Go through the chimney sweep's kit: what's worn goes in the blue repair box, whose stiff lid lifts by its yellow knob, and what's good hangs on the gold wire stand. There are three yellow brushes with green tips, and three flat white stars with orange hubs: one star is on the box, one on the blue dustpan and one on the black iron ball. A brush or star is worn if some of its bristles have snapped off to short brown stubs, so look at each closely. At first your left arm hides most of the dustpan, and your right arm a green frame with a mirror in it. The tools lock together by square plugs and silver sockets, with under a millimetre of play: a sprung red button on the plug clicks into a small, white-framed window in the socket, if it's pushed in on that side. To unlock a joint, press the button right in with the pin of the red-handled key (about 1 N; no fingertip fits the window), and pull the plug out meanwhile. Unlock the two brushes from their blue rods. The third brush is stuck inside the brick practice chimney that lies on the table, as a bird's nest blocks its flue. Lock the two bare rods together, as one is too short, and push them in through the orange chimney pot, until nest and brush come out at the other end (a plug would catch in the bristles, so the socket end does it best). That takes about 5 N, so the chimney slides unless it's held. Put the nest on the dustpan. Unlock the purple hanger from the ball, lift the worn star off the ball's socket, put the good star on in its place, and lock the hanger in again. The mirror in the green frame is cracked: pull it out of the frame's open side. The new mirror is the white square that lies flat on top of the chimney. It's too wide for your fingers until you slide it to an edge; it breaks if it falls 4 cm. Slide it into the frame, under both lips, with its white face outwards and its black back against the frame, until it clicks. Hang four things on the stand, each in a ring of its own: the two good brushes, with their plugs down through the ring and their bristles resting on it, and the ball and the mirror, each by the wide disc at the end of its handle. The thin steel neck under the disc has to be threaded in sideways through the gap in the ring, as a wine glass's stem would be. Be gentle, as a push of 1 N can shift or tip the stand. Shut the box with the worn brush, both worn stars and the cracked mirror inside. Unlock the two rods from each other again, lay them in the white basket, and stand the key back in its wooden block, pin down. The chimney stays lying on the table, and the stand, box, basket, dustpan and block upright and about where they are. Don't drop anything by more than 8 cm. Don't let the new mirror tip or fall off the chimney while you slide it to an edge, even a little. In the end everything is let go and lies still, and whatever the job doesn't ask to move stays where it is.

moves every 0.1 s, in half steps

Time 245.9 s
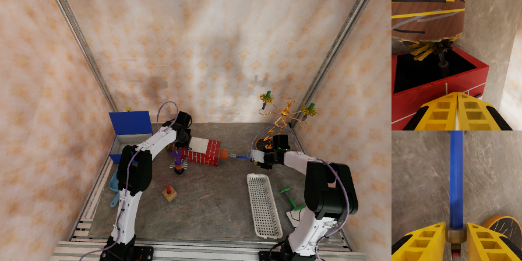C547 R575693380469581550519454587022 L482684404517587547517451585000

R508490489 L501562468478502506500
R508492489 L501562468479502505500
R508492489 L502562467479504505500
R508492489 L502562467478504506500
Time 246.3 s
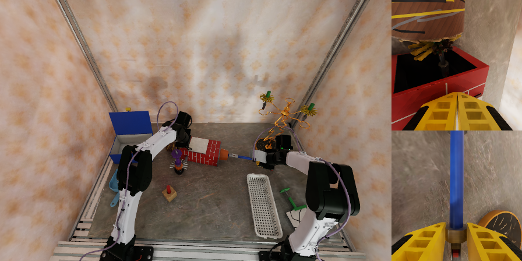C547 R578693379469581550519453586022 L482684404517587547517451585000

R505492489 L501562468478504506500
R508492489 L501562468478502506500
R508492489 L501562468479502505500
R507492490 L502562467479504505500
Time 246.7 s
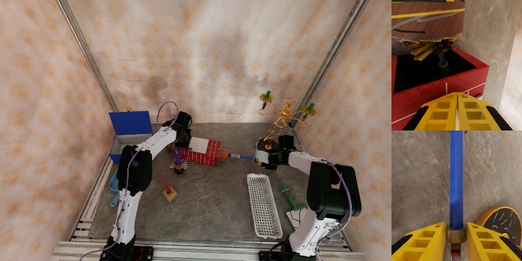C547 R580693378469581550519453586022 L482684404517587547517451585000

R507492490 L501562468478504506500
R507492490499496504490 L501562468478504506500
R505492489499496504490 L501562468478504506500
R507490490 L501562468478502506500
